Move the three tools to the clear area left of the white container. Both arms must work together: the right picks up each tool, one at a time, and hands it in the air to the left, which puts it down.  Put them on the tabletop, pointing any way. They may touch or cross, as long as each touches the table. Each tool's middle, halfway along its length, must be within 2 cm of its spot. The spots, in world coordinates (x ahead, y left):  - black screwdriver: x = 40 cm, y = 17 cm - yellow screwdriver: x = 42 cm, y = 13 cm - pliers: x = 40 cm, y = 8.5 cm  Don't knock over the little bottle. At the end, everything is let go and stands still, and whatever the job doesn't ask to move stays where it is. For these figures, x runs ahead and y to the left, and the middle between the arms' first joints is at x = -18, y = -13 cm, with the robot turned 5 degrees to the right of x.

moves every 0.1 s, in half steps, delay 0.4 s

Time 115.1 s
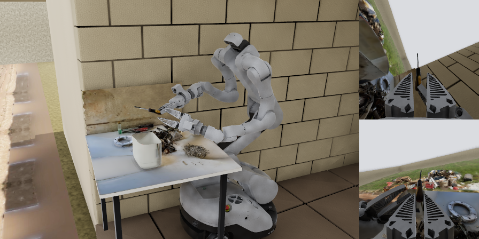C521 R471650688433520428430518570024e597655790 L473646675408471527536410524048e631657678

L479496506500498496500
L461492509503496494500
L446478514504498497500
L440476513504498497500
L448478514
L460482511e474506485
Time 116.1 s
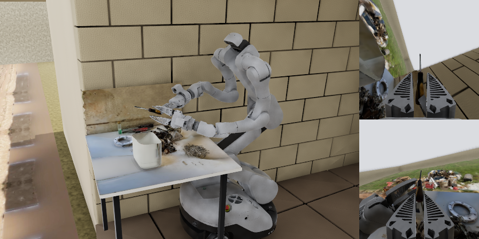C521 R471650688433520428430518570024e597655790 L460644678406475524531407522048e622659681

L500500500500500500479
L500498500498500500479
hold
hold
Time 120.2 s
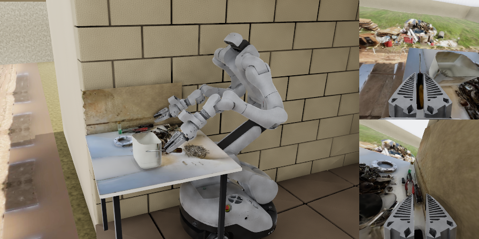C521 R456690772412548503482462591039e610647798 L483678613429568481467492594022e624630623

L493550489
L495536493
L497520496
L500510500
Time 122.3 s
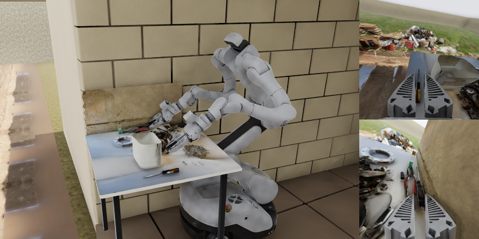C521 R447702771418558505478461589034e593656793 L487673611422559479465487593030e636626625

R497510506498498500492
R500508504500500500471e505498493
R502506500500500498475e503500490
R504506500500502498476
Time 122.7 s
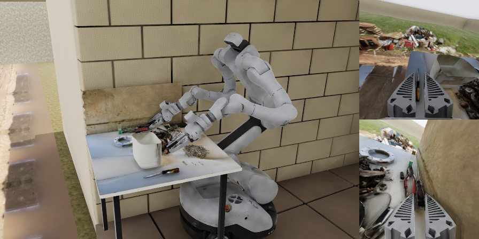C521 R446702772418558505478461589034e593656793 L487673612422559480465486593030e638626626

R504506500500502498476
R504506500500500498477
R504506500
R504506500
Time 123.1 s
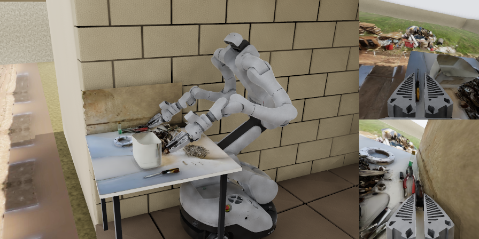C521 R446703772418557503477462589024e593656793 L487673612421558480466486593030e638626626

R502506500
R502506500
R504506500
R504506500
R502504500
R502504500
R504506500
R504506500
R502504500
R502504500
R504506500
R504506500500500498514
R504506498
R504506498
R502504504502502500494
R501502506502502500465
R500500504500502500468
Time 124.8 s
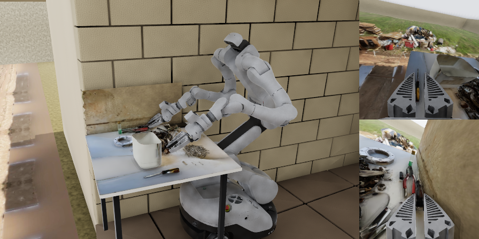C521 R446703772418558503477462590028e593656792 L487673612421558480466486593030e638626626

R500500500500500500476
R500502500500500500476
R500500500500500500476
hold
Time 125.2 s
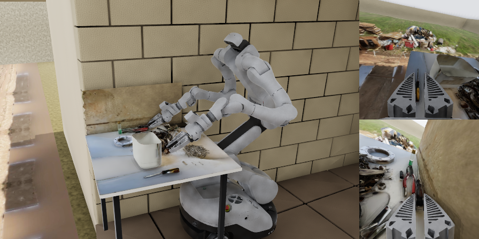C521 R446703772418558504477461589025e594656792 L487673612421558480466486593030e638626626

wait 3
R504484500497500506490 L501484506507502509520
R508466499497500510490 L504468515514502516520
R514440498496500520490 L508460531523502523511
R519422496493500527490 L507452545531504528500
R529410489488496533490 L506454555534504532500
R536400484484494534490 L502454565538504535500
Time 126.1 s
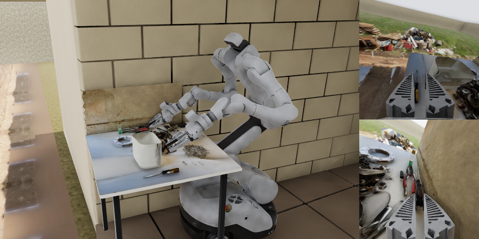C521 R447702772418557504478462590025e596655793 L487670612419555482467482593044e640627628

R534406468477484525490 L500460568538504535500
R528412455472474517490 L494464570536504535500
R525424422473470509490 L491472575536502535500
R524436398476472501490 L489476575534502532500
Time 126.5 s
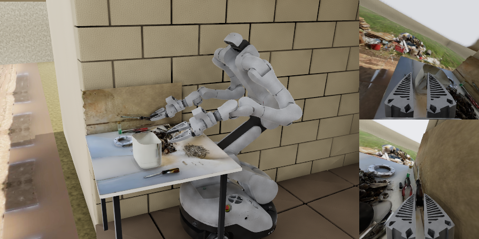C521 R451686771408539499484464592025e609648797 L487659622408538495477456587050e649630638

R522444386478472497490 L485482579534502532500
R523448378480472498490 L482488582534502532500
R523450374480474498490 L480494582532502532500
R523450376480474496490 L478496584533502530500
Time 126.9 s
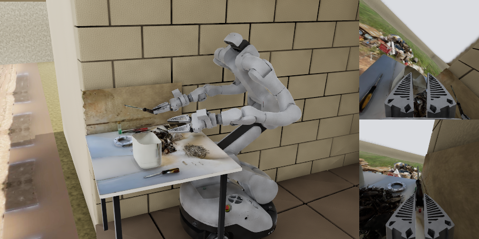C521 R456671759407529478471479593025e617640803 L485650639401513506495432573050e653638652

R521450376480474496490 L474498582531500528500
R521450374480474496490 L475502578527500527500
R521450374482474496490 L479504560521500523500
R521450374482476496490 L481506544516500516500
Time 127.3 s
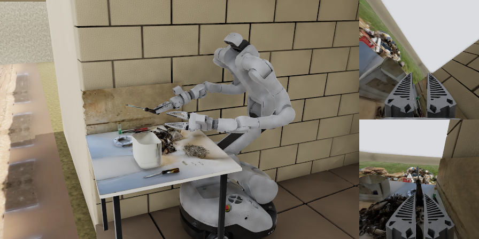C521 R461665739413528459456492589025e615642804 L482648656401491510513419557050e651645664

R518452383482478496490 L487504523509500507500
R515458395484478496490 L493502505e490504515
R512464415486484498490
R510468431488488499490 L498502504
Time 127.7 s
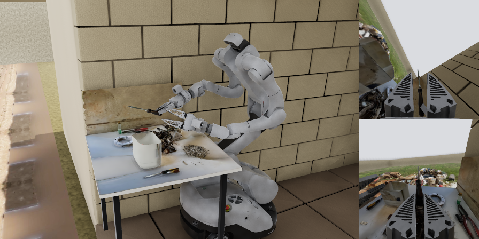C521 R467657710425527439439507579025e605650799 L478647674405469507531413539050e642652677

R504478462492492499490 L499502506
R502484486 L500502504
R500488496 L500502504
R498490498
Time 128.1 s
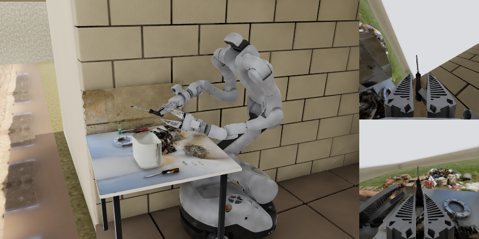C521 R470652691435523428429516569025e596655792 L477647675406467506533413537050e640653680

R498490498
R500490498
R500492500
R500494500
